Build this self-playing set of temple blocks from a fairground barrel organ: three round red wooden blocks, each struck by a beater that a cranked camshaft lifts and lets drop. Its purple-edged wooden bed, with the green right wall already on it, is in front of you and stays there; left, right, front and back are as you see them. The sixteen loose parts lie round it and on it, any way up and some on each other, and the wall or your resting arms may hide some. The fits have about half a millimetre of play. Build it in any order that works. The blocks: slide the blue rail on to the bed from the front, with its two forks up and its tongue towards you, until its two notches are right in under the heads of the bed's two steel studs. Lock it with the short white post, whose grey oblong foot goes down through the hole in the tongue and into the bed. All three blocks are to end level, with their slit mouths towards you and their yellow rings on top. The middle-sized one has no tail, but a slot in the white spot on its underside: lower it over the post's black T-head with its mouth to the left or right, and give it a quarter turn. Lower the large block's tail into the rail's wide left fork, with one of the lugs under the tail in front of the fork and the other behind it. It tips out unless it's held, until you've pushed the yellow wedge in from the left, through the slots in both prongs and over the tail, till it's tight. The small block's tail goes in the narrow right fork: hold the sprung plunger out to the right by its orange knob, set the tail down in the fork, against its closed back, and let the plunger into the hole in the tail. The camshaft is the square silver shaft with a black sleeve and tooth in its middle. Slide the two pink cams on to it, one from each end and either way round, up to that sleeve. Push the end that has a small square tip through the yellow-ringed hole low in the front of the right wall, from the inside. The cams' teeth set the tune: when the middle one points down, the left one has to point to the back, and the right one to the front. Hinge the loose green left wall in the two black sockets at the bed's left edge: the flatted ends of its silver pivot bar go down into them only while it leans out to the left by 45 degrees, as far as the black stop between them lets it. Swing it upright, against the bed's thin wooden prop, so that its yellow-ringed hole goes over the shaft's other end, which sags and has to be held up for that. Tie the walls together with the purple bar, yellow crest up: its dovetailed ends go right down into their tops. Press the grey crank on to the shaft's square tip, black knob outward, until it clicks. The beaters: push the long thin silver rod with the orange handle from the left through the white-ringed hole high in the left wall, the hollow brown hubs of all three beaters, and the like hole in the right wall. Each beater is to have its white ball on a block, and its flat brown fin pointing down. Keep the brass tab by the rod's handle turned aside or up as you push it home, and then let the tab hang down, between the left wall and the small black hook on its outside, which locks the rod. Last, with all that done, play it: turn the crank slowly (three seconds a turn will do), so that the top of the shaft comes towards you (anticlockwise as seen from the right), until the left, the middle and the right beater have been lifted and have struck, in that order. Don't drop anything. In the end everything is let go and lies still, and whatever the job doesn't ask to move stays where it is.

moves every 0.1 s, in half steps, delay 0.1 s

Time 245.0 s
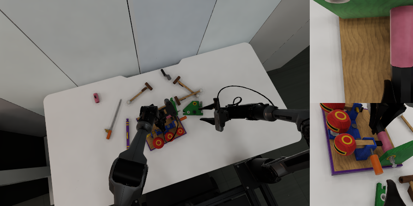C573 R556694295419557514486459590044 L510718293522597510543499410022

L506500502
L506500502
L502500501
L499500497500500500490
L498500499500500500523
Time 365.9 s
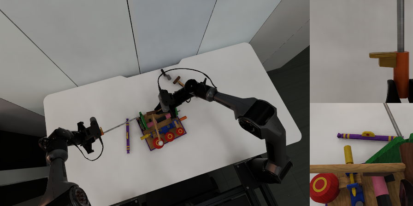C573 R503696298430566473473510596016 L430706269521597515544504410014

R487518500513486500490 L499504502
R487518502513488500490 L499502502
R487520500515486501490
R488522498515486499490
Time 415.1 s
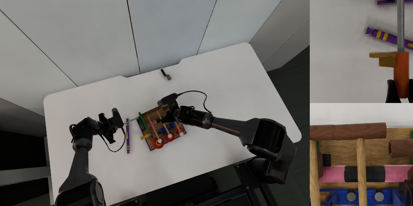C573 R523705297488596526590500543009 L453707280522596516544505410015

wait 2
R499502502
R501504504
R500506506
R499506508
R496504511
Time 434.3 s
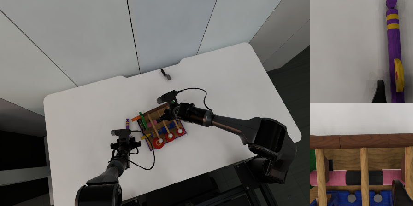C573 R522702299488596526591500542031 L467726270496587549600500508036

L496510518
L497508516
L497504514
L497500509
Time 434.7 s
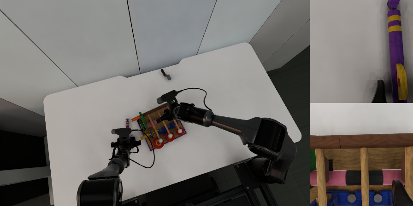C573 R522702299488596526591500542031 L467729272496587549600500508036

L497498508
L497496508
L497496508
L497496508
L498498506
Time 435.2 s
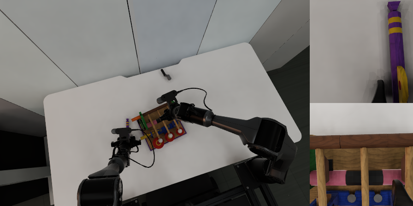C573 R522702299488596526591500542031 L467729272496587550600500508036

hold
hold
hold
L498500499499500502464
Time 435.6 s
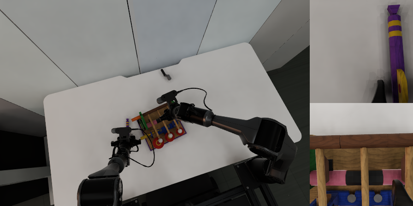C573 R522702299488596526591500542031 L466728273496586550600500508036

L498500499499500502464
L501500498499500502478
L501500498499500502488
L501500498500500500488
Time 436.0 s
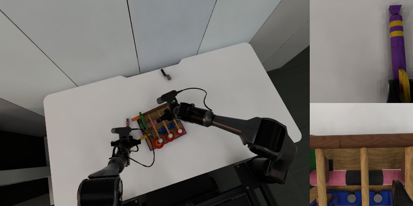C573 R522702299488596526591500542031 L466728273496586550600500508013

L501500498500500500488
hold
hold
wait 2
R499478504500500500511 L502488501
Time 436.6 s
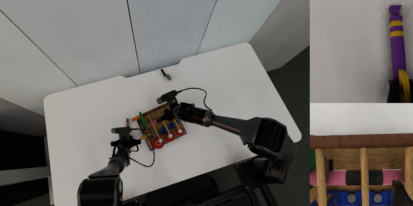C573 R522702299488596526591500542031 L466728273496586550600500508013

R497454508500498500511 L502474501
R492440531501492504506 L506448502499500497490
R488440553499486508500 L511426506499502496490
R490464573501482509500 L513414506500504494490
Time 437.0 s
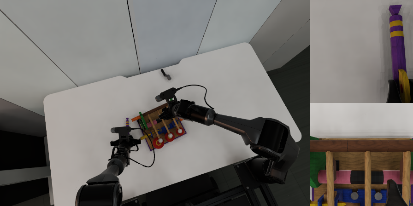C573 R520695301486596525589501545042 L467724273496587550600500508013

R493488582503480510500 L513408511499504496490
R496510581504480508500 L511408510499504496490
R497528583504480508500 L506412515497508501490
R498532588508480509500 L502416518494510506490
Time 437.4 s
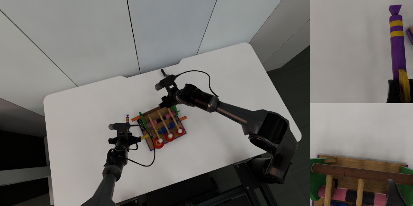C573 R518690314477594525583505555042 L469709275500587550600497505013

R498530588509482510500 L498422518492512510490
R501530589511482510500 L504436527492518512490
R506532589513484511500 L510450533490522511490
R510532588513486511500 L516458539490526509490
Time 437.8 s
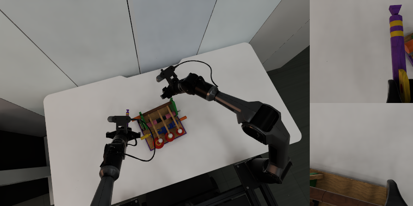C573 R518694327470592526577507564042 L469698279499588547600502498013

R515534587516488510500 L523470539489530507490
R518536589516488508500 L529480538488532504490
R520536585516488508500 L535486535489532502490
R523544582517490506500 L539486534491534501490
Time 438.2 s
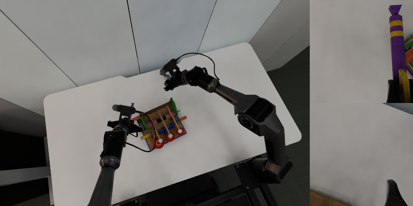C573 R520698341463588530571506570042 L472693286503591542598506481013

R526550579517492506500 L542486533492534499490
R524552572515494505500 L540486531492532497490
R521568556511496504500 L543484529493534496490
R516580539510500501500 L545484528495536496490
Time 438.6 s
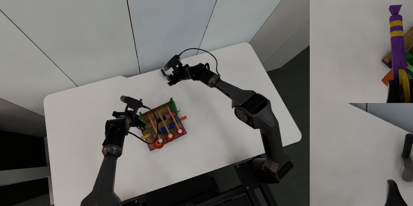C573 R524706352458584535567502574042 L478691292510592537593505463013

R512582527508500501500 L544484526496534494490
R511558518 L552482526498538493490
R507534511 L558480528498544493490
R506516508 L565476526501548492490
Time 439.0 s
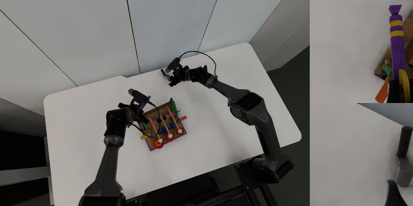C573 R525715355458583537566500575042 L485689297520592533584502445013

R504510506 L568474525501550490490
R504510506 L569478521504550489490
R506512506 L568480519504550489490
R505510504 L565490514506548489490
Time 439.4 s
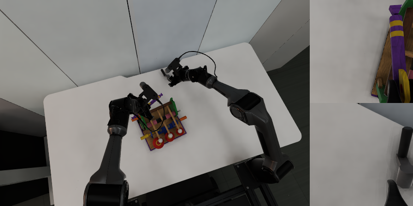C573 R525716356457582538566500575042 L495686302532591527566499425013

R505508504 L564500511506548487490
R504506501 L544520507503534491490
R502504501 L527530501502520494490
L513530498501508496490
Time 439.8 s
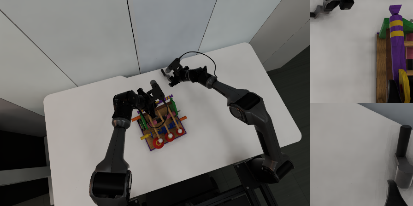C573 R525717356458582538566500575042 L503688305542588522547499412013

L509526499
L508522501
L508520501499502497490
L508518501
